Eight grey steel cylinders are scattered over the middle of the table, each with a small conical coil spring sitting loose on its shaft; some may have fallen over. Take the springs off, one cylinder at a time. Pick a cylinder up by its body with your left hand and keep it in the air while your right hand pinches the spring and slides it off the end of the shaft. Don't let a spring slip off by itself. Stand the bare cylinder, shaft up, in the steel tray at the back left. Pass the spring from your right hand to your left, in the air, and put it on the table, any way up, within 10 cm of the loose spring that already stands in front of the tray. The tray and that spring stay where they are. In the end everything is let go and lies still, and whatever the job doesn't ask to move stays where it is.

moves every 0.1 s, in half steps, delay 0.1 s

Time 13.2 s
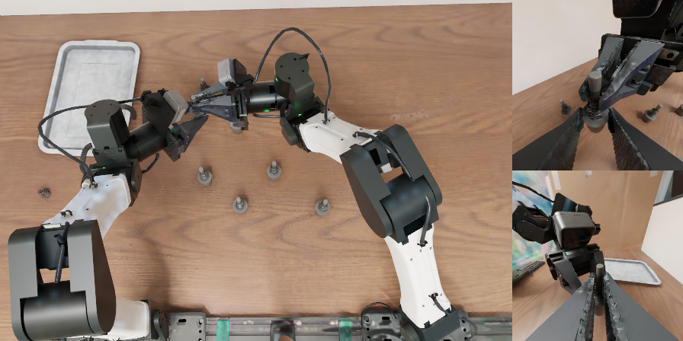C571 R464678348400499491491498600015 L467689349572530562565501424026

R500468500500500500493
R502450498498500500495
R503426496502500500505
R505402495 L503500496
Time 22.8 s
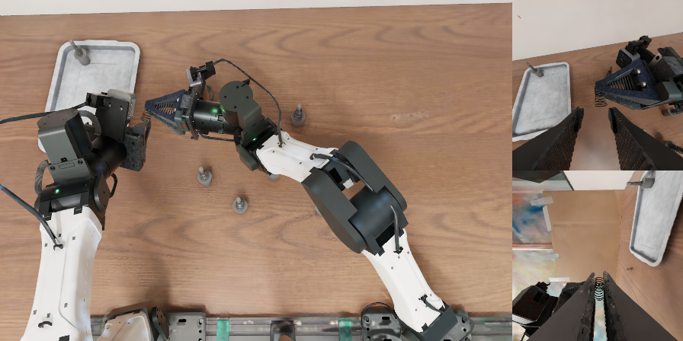C571 R441682349402499517499600501014 L440680340522559577596501472031

R493490509 L499516490494498499500
R493492507 L499516490
R495492507 L499516490
R495492507 L499516490
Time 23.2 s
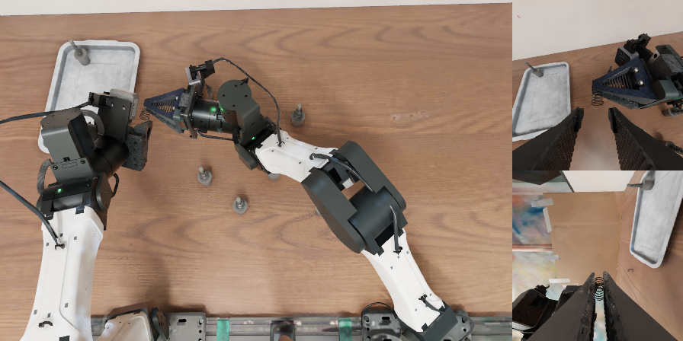C571 R441682350402499518499600501014 L440680340521560577596502472031

R495492505 L501514490
R497496504 L501514492
L499512492
L499508494
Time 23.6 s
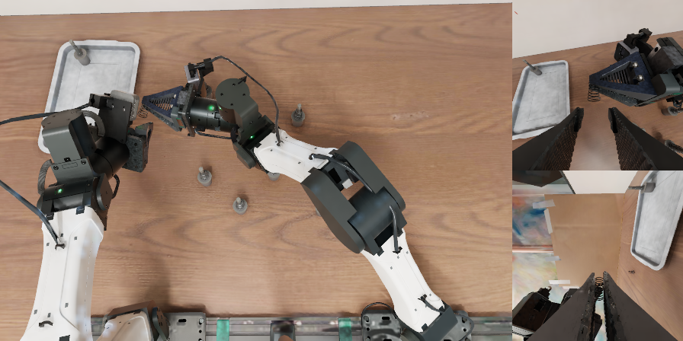C571 R440681350402499520499600501014 L440682339521561576596501473031

L501504496
hold
hold
L500496500
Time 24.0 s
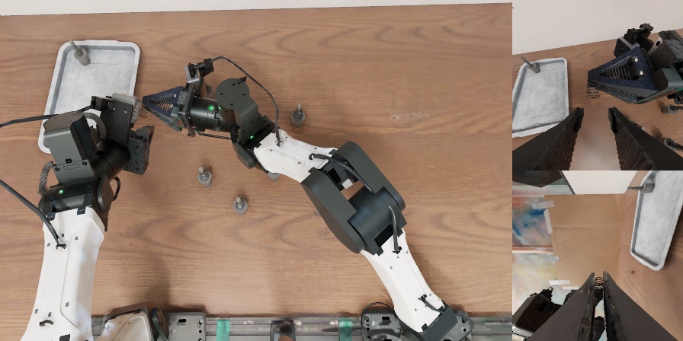C571 R440681350402499520499600501014 L440683339521562576596500473031

hold
L500496500
L500496500
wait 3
L499496508
L500496514
L500496528
L500496544
L502492549
L502482545506500503500
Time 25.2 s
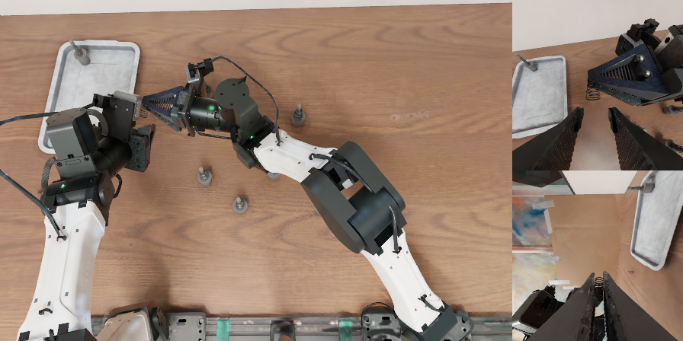C571 R440681350402499520499600501014 L440685341522563574596499473031

L500480532506500503500
L499480526506498503500
L499482522506498501500
L499482522506500501500
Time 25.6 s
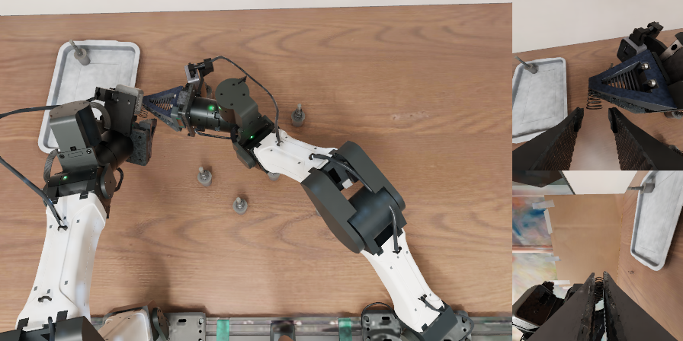C571 R440681350402499520499600501014 L441684343521563574596499473031

L499484520506500501495
L499484520506500503495
L500486514504500503490
L499492510502500500490
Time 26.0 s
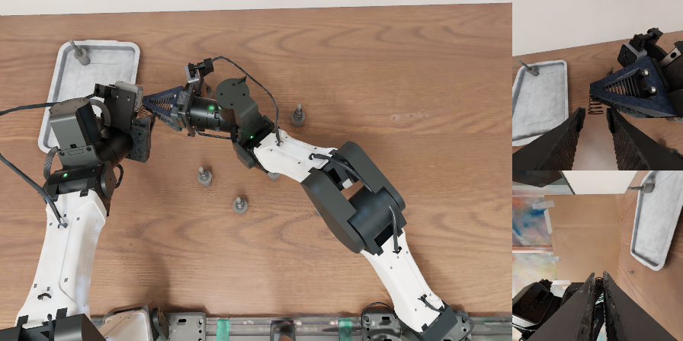C571 R440681350402499520499600501014 L441683345521562576596500473025

L497496506502500500490
L499498504500500500490
L500498502502500500491
L498496502502500500491
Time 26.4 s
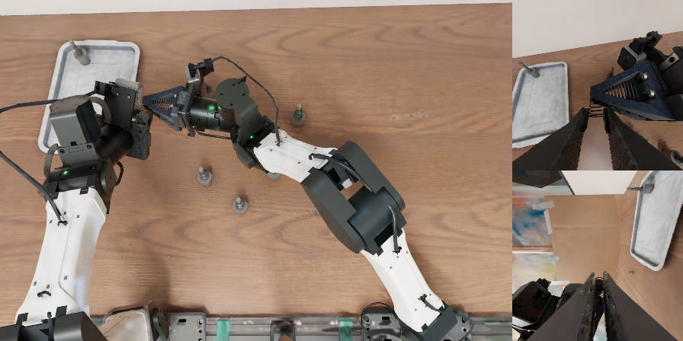C571 R440681351402499520499600501014 L441683345521562576596501473017

R498498498500500500518 L498498502500500500495
R498498498500500500518 L498498502500500500495
R498498498500500500510 L500498500500500500495
L501502496500500500505
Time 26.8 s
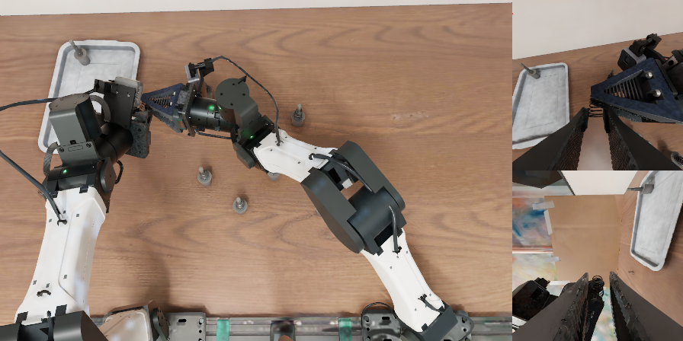C571 R440681351402499520499600501031 L441682346521561576596501473017

L494504483498496500500
L490506470498494500500
R515498494504498501500 L459518444494480499500
R529498492506498501500 L428534420488466498500
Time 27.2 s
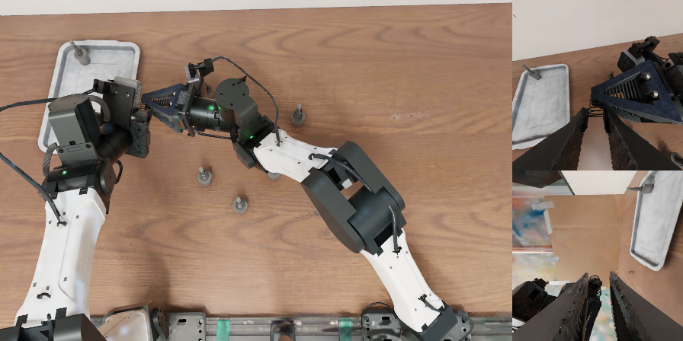C571 R440681351402499520499600501031 L440681345520561577597501474017

R566500491525498497500 L390552421484450496500
R596494489543496496500 L370566434482444496500
R615472497565494497500 L358580449480440495500
R615454499581492497500 L356582461480440495500
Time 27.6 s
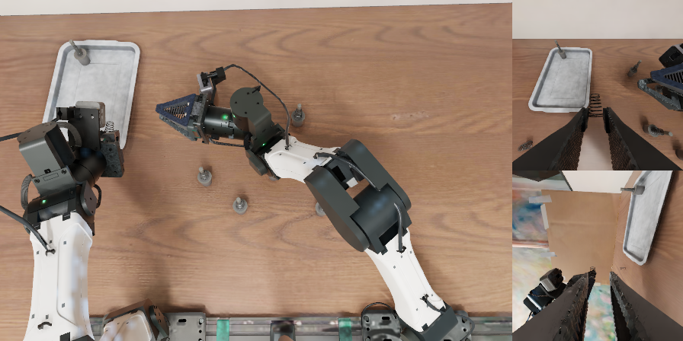C571 R448687349402500518501600510031 L421686336501564577600500499017

R602454491589490496500 L357596467478440495500
R591464484592486494500 L361604467477440493500
R585472483590486492500 L377608471479446493500
R583474485592486492500 L392606478483450494500
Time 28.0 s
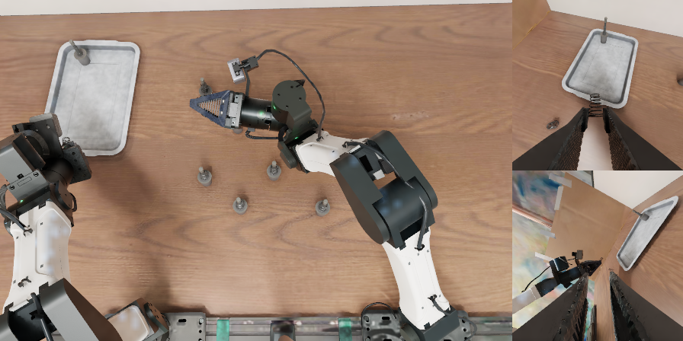C571 R466684351401495513502586551031 L395701333477571567594499533017

R583470485594486492500 L427600488488462496500
R579468482594486492500 L455598492490470497500
R577468482596486495500 L477588491490480497500
R577468484596486495500 L490584485489484494500
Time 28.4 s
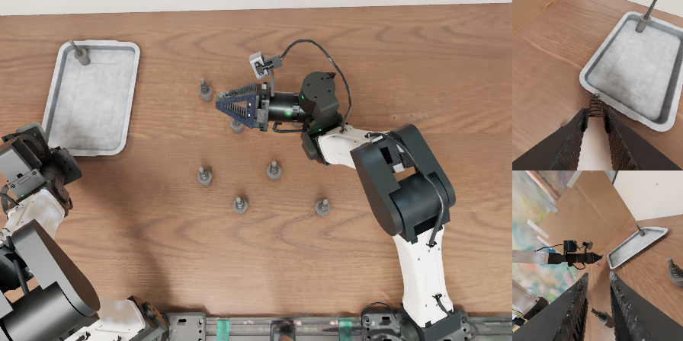C571 R477683351400496505502558582031 L384714336467572561588500548017

R573472483592486494500 L501568480491490495500
R571474483590488494500 L507556477491492495500
R559476482577488496500 L511542475491494495500
R549478482567490499500 L511534475491496495500
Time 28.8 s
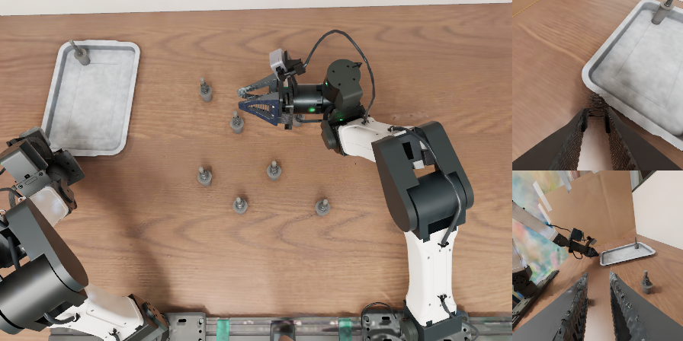C571 R486681352400499498498526596031 L382720336465572559586500551017

R534480484551492499500 L511528477492498497500
R526480485536494499500 L511528477492498497500
R520476489526496501500 L511530475493498495500
R517472490520498503500 L513530476491498495500
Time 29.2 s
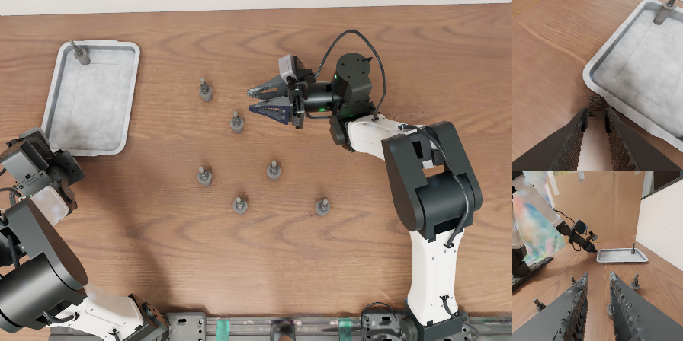C571 R490682350400501494494505600031 L382721335464573559586500552017

R515474494514500502500 L511524481492498497500
R515474494512502502500 L506512489
R515474496510502501500 L503508492
R515474496508502501500 L502504498
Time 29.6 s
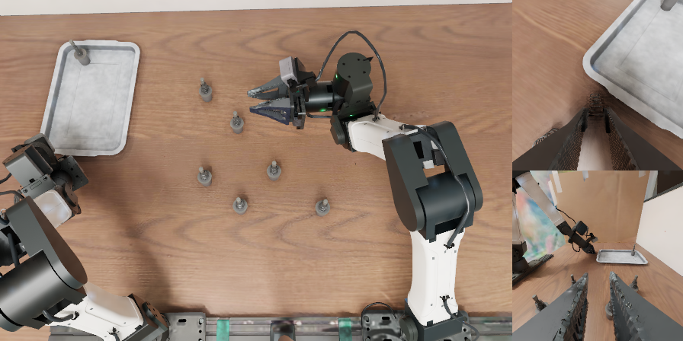C571 R490681350400501493493501600031 L383723333465575556585501552017

R513482496
R507494495
R503506496
R500506498
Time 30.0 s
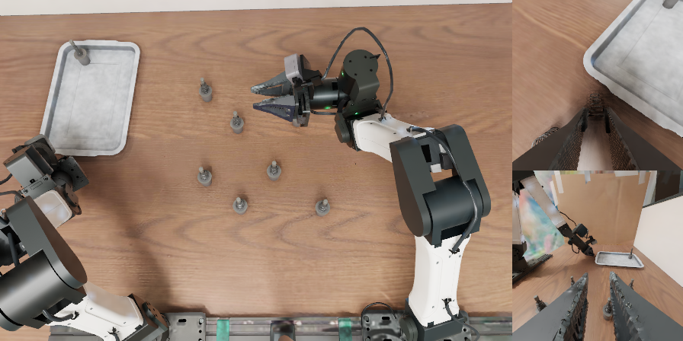C571 R492678350400500494494498600031 L383724333465575556585501553017

hold
hold
hold
L500500500500500498514
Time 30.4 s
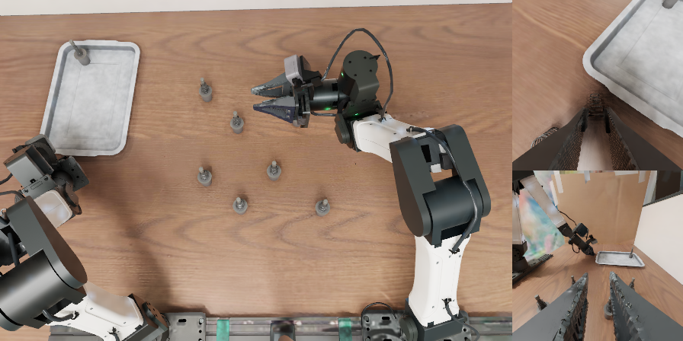C571 R492678350400501494494499600031 L384724333465575556585501553017

L500500500500500498514
L500500500500500498508
hold
L500484500502502500500
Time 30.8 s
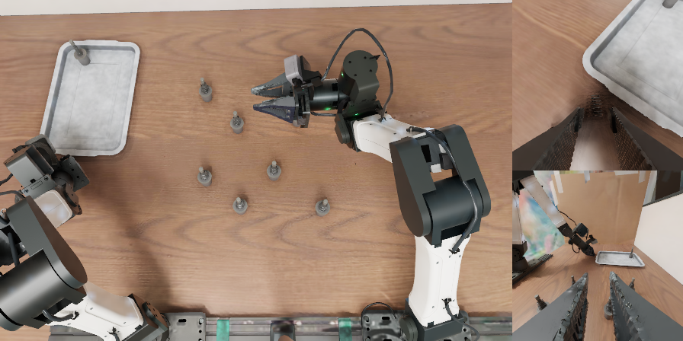C571 R492678350400501494494499600031 L384724333465575556585501553030

L500468502502504500500
L501424504508516501500
L503376510516526502500
L530362516532548504500
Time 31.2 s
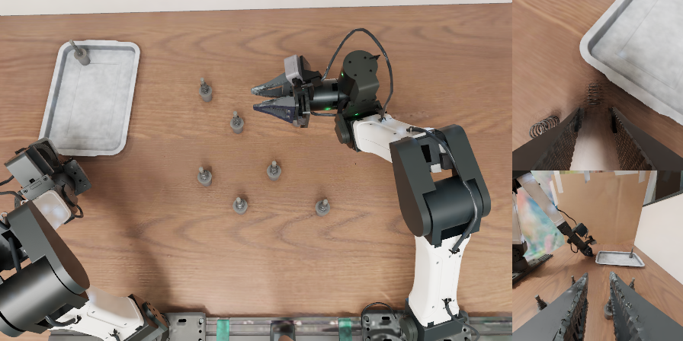C571 R492678350400501494494499600031 L387723329470580552586499551030

L558368516542564506500
L601408501540576503500
L629446485534582499500
L642466479533584496500
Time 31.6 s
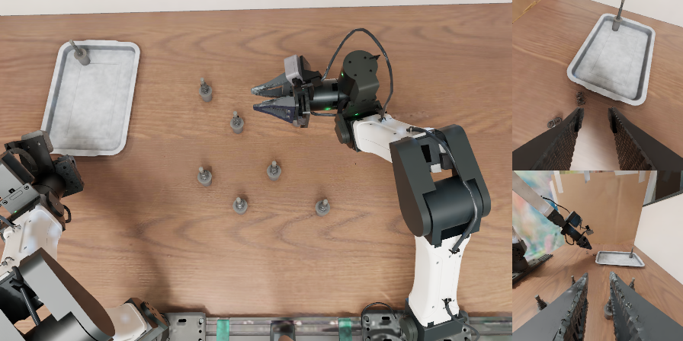C571 R492678350400501494494499600031 L395707330486570570596493526030

L642464479537584497500
L644466477539584497506
L647468475541584497506
L651474476541586495507
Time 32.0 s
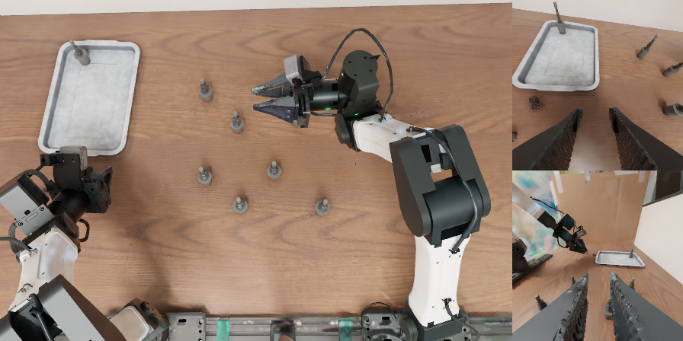C571 R492678350400501494494499600031 L418705325521558578598488483036

L653478476543586496505
L654488478545586496507
L650502478545584494505
L632520481537574493505
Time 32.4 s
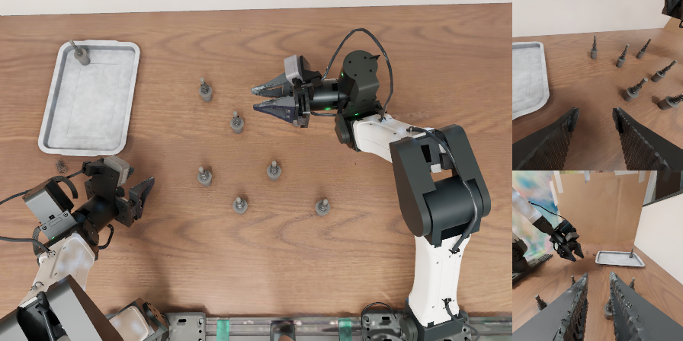C571 R492678350400501494494499600031 L441706322555544571581492442044

L613532485531562492500
L582530491525546493500
L560530490515534492500
L537516493511522493500
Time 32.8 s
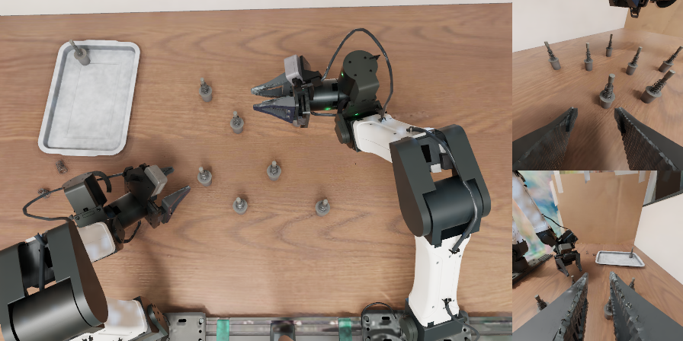C571 R492678350400501494494499600031 L455714322572536559564499423047

L525508493509516493500
L517496494509512495500
L513492494509510495500
L511486495510508497500
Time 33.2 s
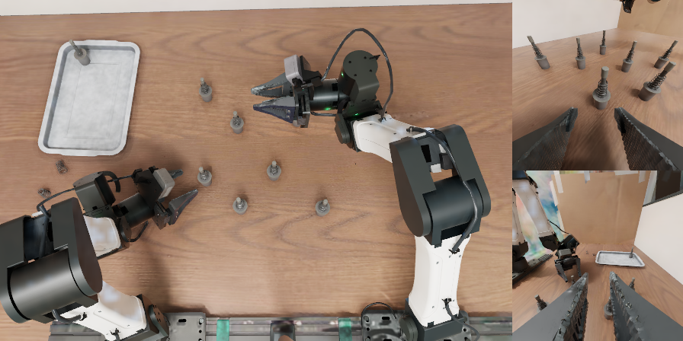C571 R492678350400501494494499600031 L457716322575535556561498421047

L510486497508508497500
L511488495508508497500
L509488495508506497500
L507490495506506497500
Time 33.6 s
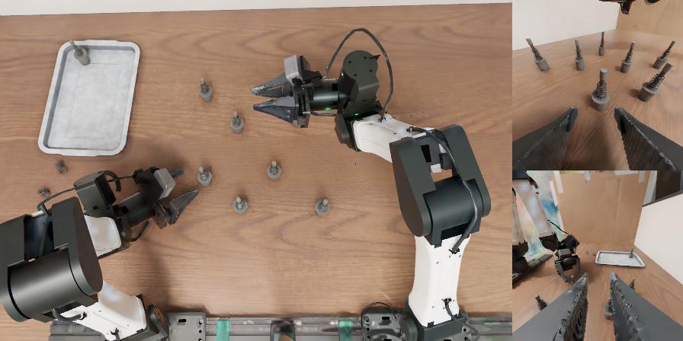C571 R492678350400501494494499600031 L458715322576533556560500420047

L507494495
L504496497
hold
hold
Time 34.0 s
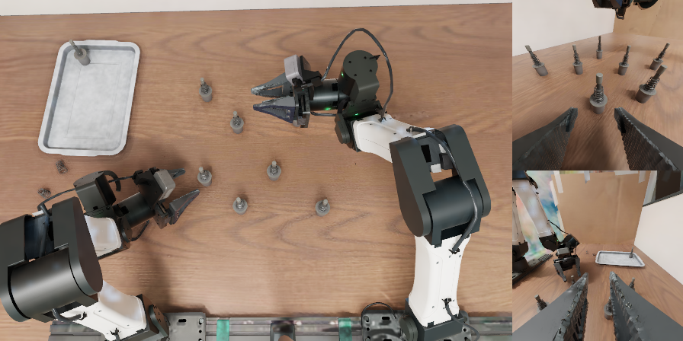C571 R492678350400501494494499600031 L459715321577531555558501418047

hold
hold
L502504502
L505506505
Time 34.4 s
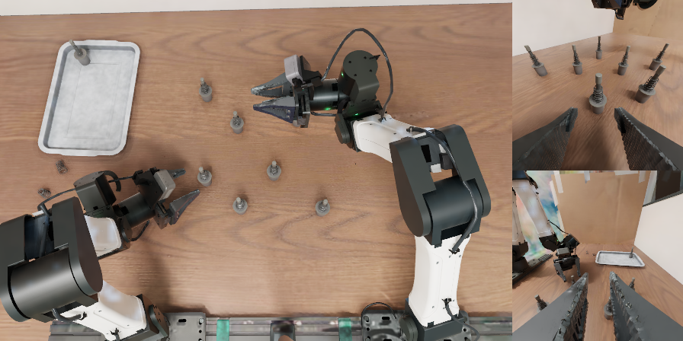C571 R492678350400501494494499600031 L459715321578531555558500418047

L517516510
L524526515
L528538516488494498500
L526542520486490498500
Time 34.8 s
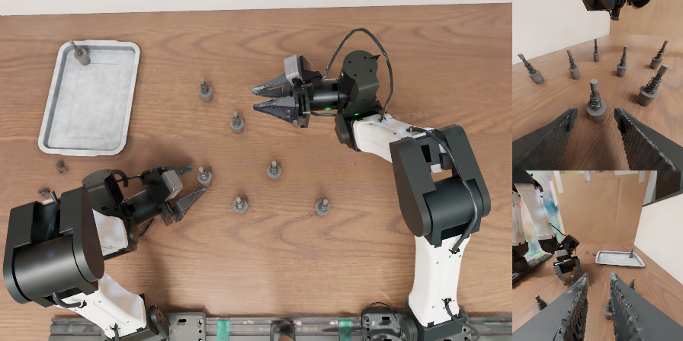C571 R492678350400501494494499600031 L463716323579528554554506416047

L518536519484490498500
L508532515482488498500
L498520516488488498500
L492512515494490501500
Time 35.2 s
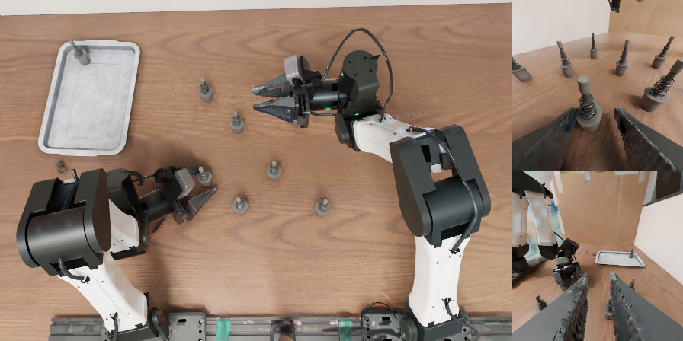C571 R492678350400501494494499600031 L467720324580529553554503416047

L490510513494490501500
L492508513496492501500
L492506511498492502491
L492506511498492502491
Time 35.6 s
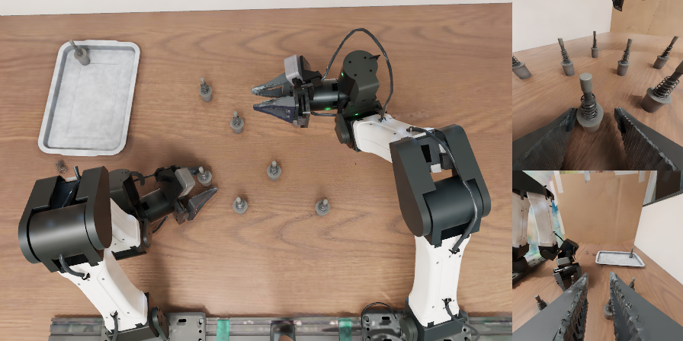C571 R492678350400501494494499600031 L467721324579530554556501417043

L493506509498494502482
L495504505498496502482
L497502506500498502482
L499500504500500500483
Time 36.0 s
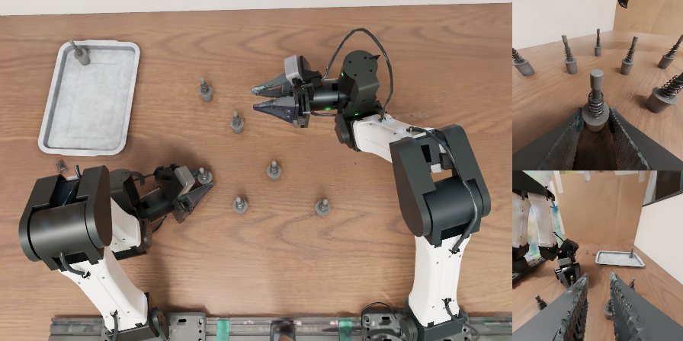C571 R492678350400501494494499600031 L466721325578531555558500418026

L499490504500500500491
L499478504500500500491
L499444504502500502491
L499412504
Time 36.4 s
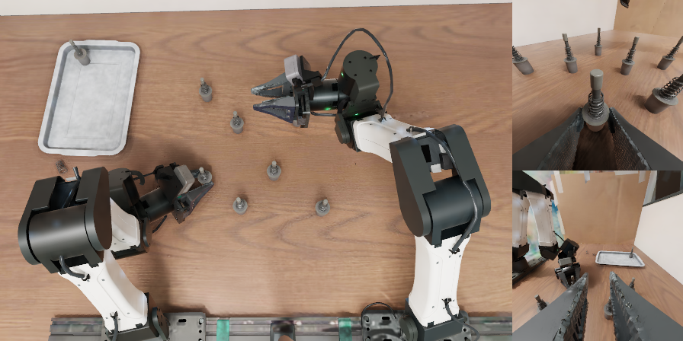C571 R492678350400501494494499600031 L466721325577533554558496419026

R488502500 L497374526516498502490
R476502501500496500500 L492356543520498501490
R447502501 L483360582518494500490
R415500499502494502500 L477366610516492500490
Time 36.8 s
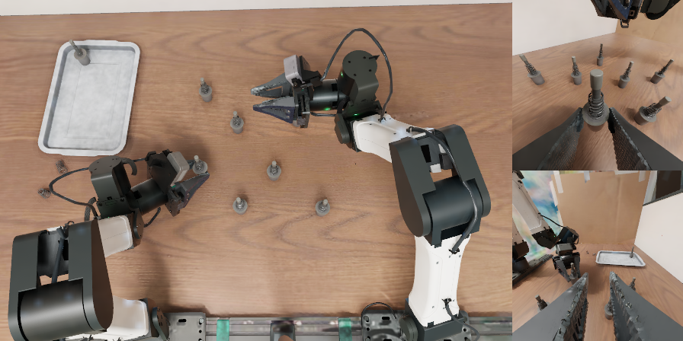C571 R491678349400501493493500600031 L465706328576534556560495421026

R405504501 L493396612514492502490
R410516508 L511418598510492499490
R437524518496506499500 L522456565504494499490
R455522522496506499500 L520476545
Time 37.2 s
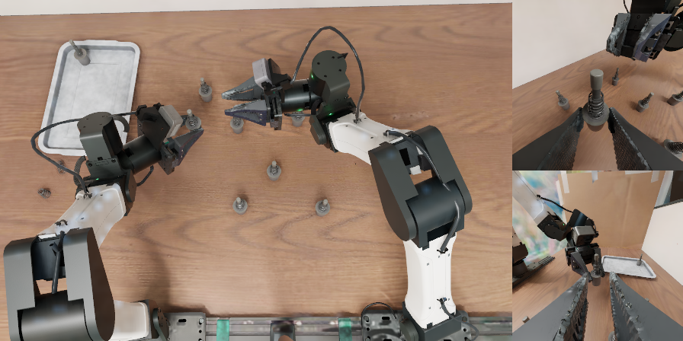C571 R476676346401500487487497599031 L466691345573532560564500423026

R475520523496506499500 L510480528
R483520520496506499500 L503476521506498499490
R486522516496506499500 L500474516508500499490
R486522516 L500472514508502499490
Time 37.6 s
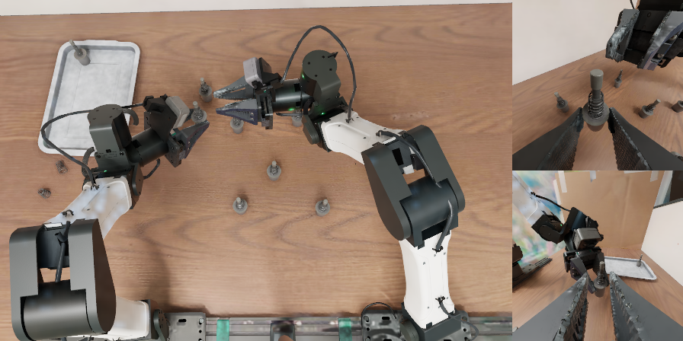C571 R475676347401500489489497599031 L467692347572534561566498425026

R486522514 L500472512510502499490
R488522513 L500472512510502499490
R490518511 L501478506508502499490
R495508507 L501484504
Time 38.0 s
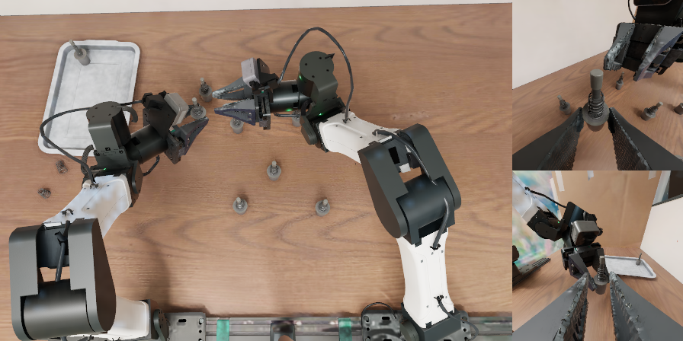C571 R474679348400500490490499600031 L467690349571532562566500425026

R497498504 L502488500
R498496502 L502490500
L502492498
L502494498
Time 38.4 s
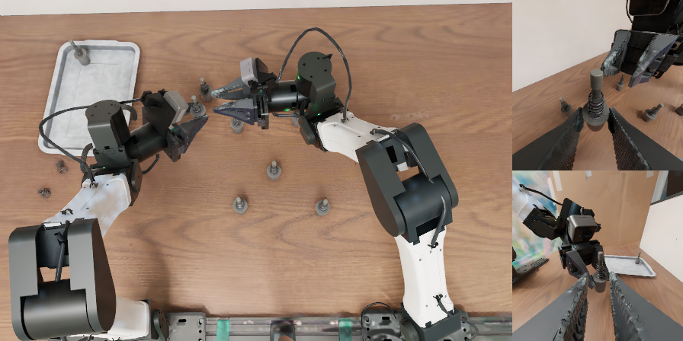C571 R473678349400500491491499600031 L467690349571532562566500425026

L502494498
L502496498
hold
hold
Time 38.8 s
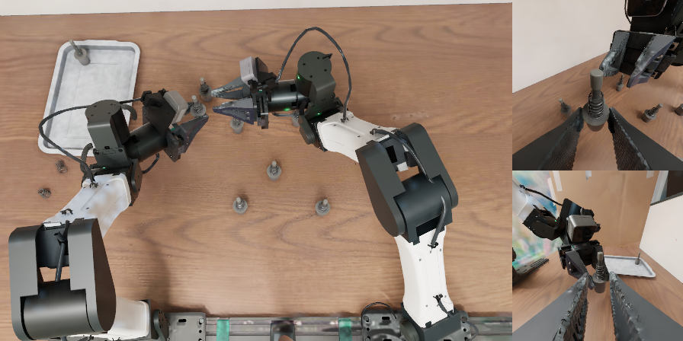C571 R473678349400500491491499600031 L467689349572531562565500424026

R492502499
R482502498
R464504497
R450504499
R454504500
R466504501
